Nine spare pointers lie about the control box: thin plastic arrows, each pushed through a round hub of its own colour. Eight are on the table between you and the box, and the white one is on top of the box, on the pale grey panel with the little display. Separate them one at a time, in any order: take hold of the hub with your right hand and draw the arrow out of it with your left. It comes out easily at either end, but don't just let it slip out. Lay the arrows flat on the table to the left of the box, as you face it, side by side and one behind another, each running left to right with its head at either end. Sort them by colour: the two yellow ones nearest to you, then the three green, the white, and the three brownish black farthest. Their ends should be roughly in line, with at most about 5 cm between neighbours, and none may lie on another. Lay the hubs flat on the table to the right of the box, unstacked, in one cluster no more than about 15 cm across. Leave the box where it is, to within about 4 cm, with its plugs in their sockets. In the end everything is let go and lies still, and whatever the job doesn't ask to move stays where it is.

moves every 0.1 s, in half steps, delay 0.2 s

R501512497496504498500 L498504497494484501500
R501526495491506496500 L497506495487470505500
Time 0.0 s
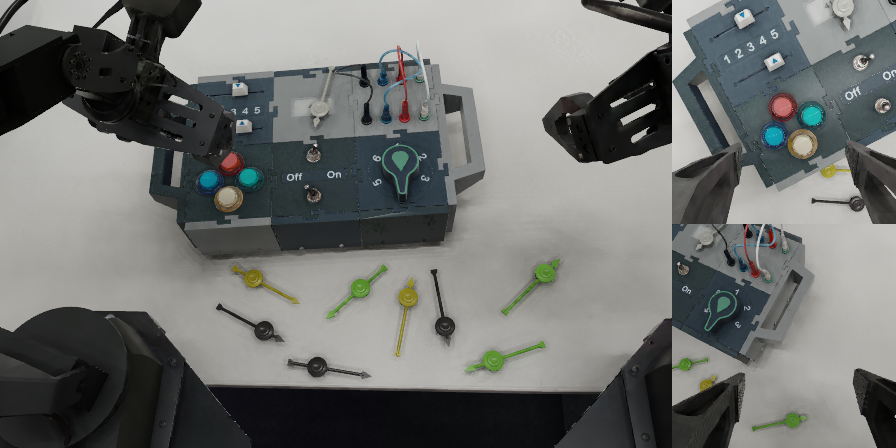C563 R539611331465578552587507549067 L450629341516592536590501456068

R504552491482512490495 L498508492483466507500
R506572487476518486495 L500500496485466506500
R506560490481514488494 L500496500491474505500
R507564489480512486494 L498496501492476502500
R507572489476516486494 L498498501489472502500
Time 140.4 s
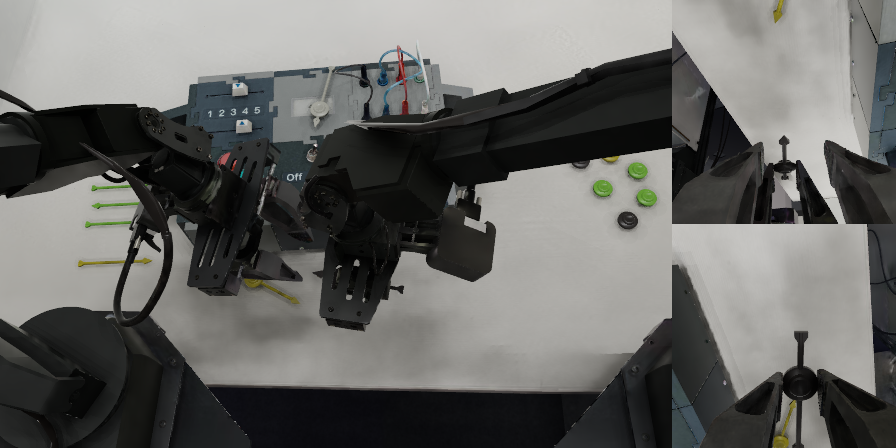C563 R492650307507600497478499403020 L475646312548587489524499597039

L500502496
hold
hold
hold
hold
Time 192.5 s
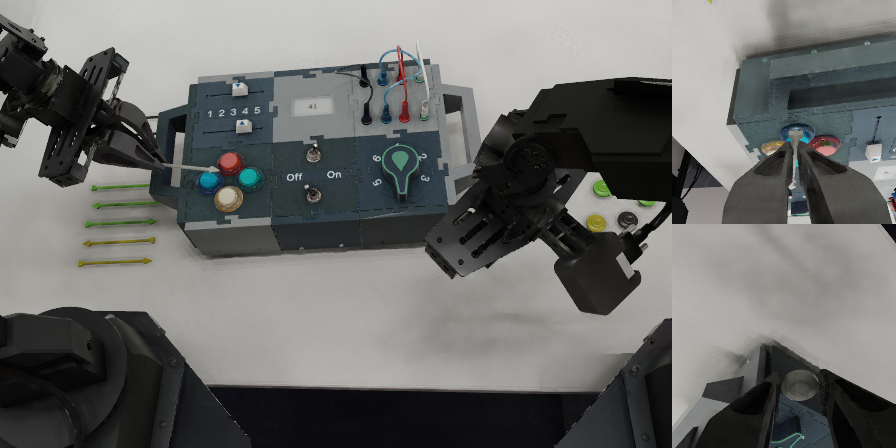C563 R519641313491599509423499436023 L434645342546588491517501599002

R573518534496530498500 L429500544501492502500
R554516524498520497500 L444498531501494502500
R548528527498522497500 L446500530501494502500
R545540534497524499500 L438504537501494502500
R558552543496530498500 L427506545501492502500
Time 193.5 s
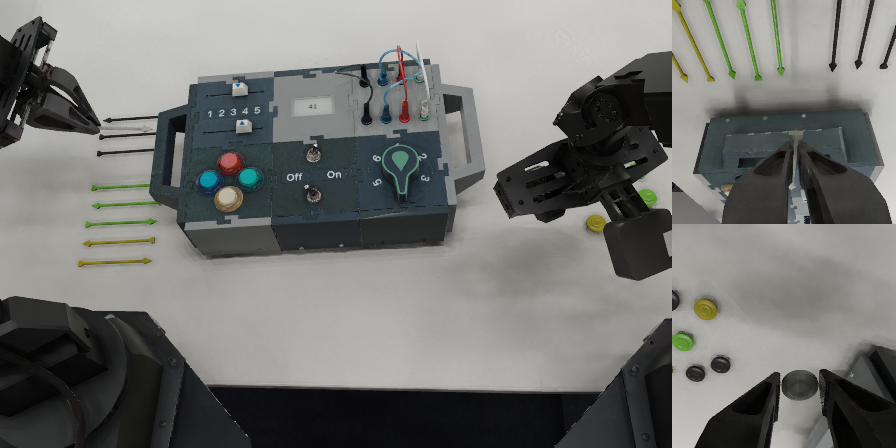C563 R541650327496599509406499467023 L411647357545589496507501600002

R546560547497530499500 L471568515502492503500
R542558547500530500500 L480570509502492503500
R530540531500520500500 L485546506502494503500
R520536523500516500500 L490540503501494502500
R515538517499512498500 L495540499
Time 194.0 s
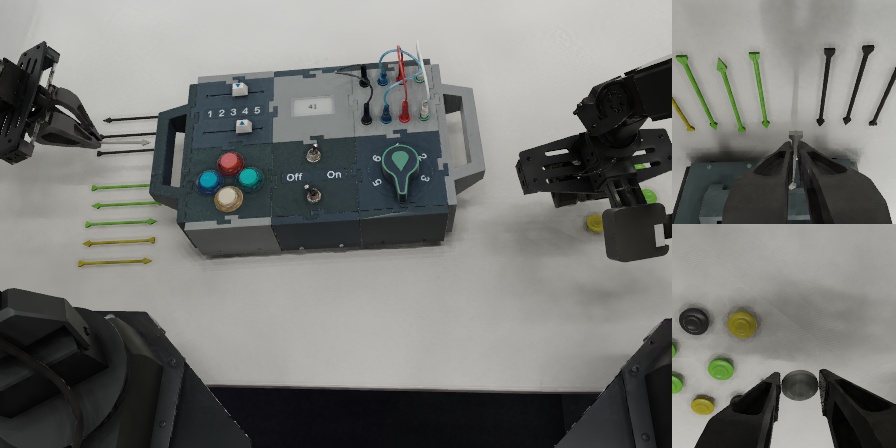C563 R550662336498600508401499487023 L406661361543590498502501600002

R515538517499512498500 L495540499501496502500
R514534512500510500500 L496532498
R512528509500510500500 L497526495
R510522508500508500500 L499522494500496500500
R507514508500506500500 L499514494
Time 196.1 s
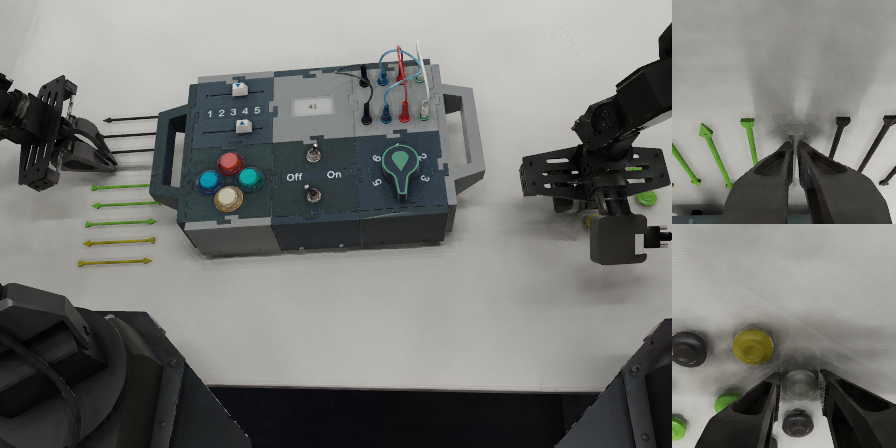C563 R554674339500600508400500497023 L405675361542591500498501600002

hold
L498496504
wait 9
R502498499497500499514 L502498499500500500514
R500496500500500500511 L500498500500500500513
R501486502500500500505 L500486500500500500507
R500478500 L502476499
R510456508500504500526 L509450495499500505540
R519440517498508501527 L513432487498500513540
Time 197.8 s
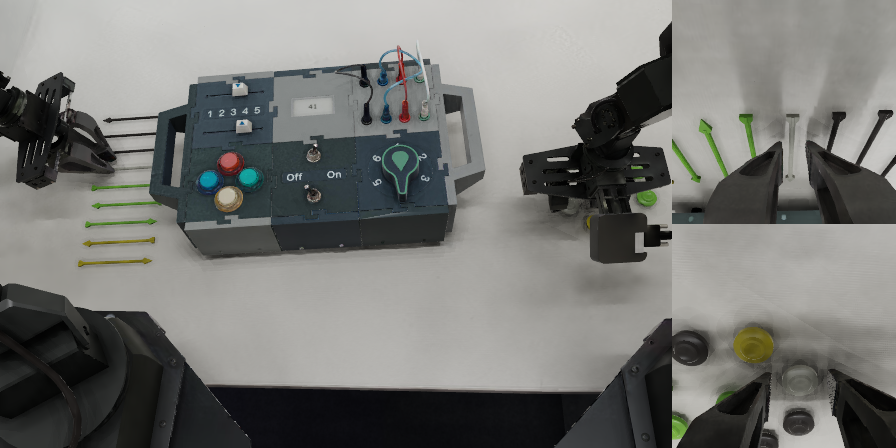C563 R554674339500600507400500498034 L404673361542591500499500600014

R533436529496520500515 L527418482499502526532
R545438536491530501500 L537416476498502536512
R541450534491528501500 L535432477499504533500
R530464527494522501500 L527454482498504524500
R519474521497516502500 L516472484498502517500
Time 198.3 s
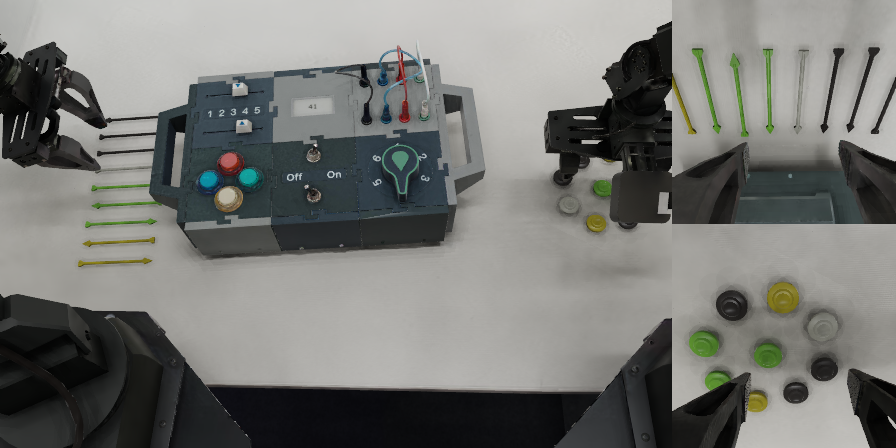C563 R560662344501600503401500511060 L408657358526596500497500600059

R516478519498512501500 L511478487499502514500
R513480518500510500500 L513484490497502511500
R508484514500508500500 L512488493498500508500
R507486512500508500500 L512492493497500506500
R509486511501506502500 L509492492497500506500
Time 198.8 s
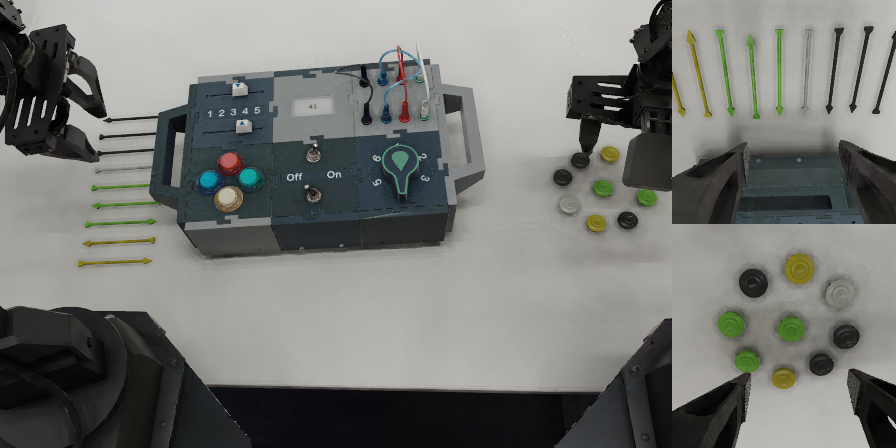C563 R565659347500600499402501522060 L411650356515599501498499600059

R507486512501506502500 L508494493497502506500
R507486512 L509494492497502506500
R506486510500504500500 L506496494497500506500
R502490508 L506500494
R501492506 L504504495
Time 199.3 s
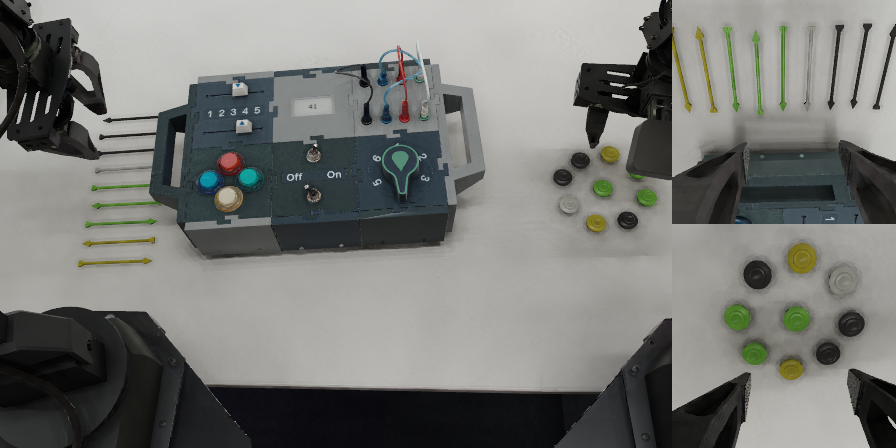C563 R567657349500600498404501527060 L413647355509600501498499600059

R500494504 L503506498
R499494505 L503506498
R499494505 L503506498
R499494503 L502506496
R499496503 L502504499
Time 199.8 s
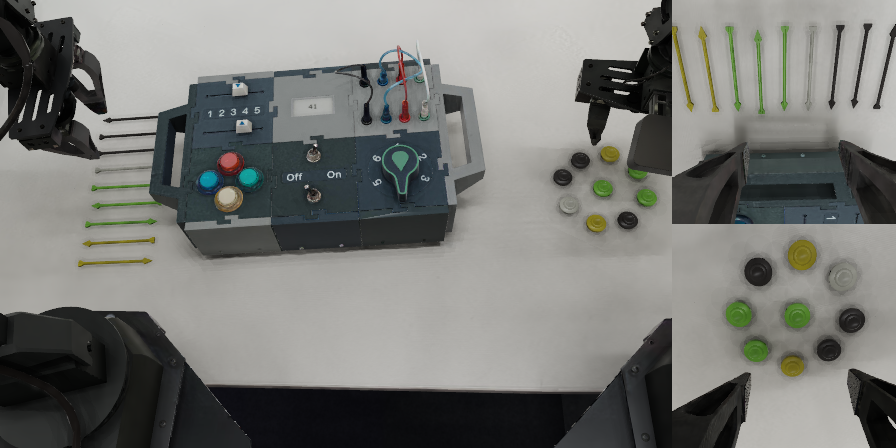C563 R567656350500600498404501528060 L413646355508600501498500600059

L502504499
L502506499
hold
hold
hold
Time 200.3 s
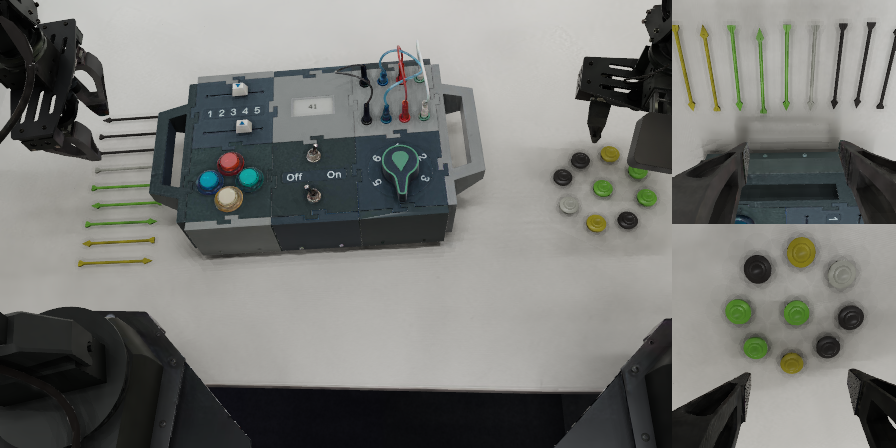C563 R567656350500600498404501528060 L413647354508600500498501600059

hold
hold
hold
hold
hold
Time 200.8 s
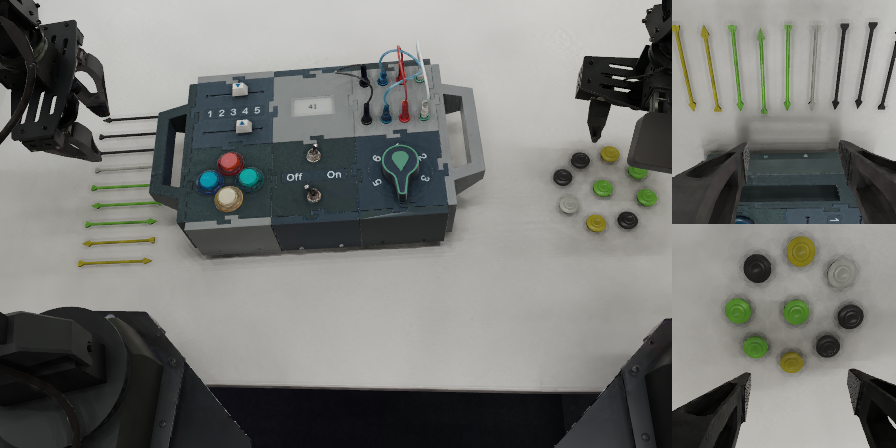C563 R567656350500600498404500528060 L413647354508600499498501600059

hold
hold
hold
hold
hold
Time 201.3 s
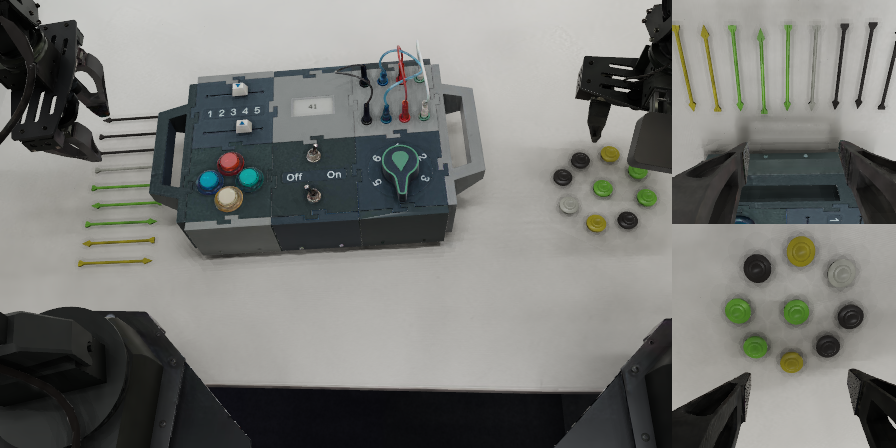C563 R567656350500600498404500528060 L413647354508600499498501600059

hold
hold
hold
hold
hold
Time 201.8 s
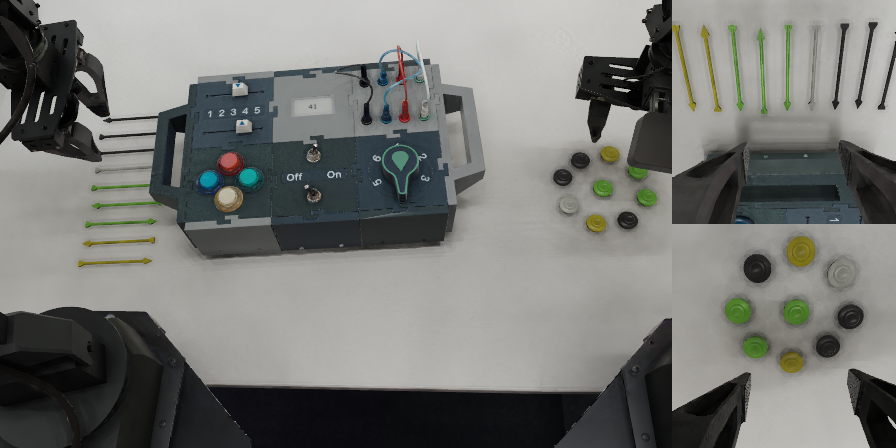C563 R567656350500600498404500528060 L413647354508600499498501600059

done
